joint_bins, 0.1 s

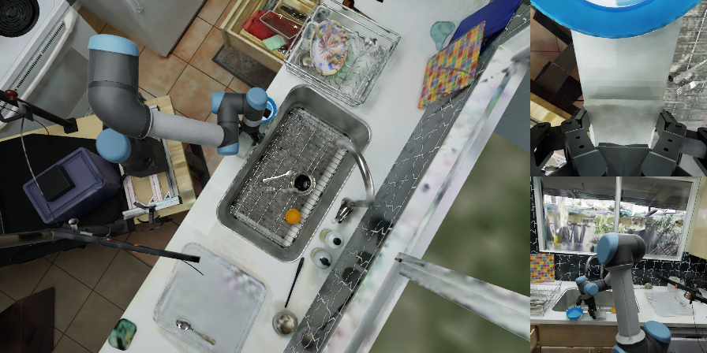R joints -194 -67 116 -128 -107 -55, 476 -59 264, -26 -24 -94, 68 -73 1, 66. Camera 474 -352 1576, 3 9 -100, 96 -26 0

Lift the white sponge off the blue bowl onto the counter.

128 128 128 128 128 128 255
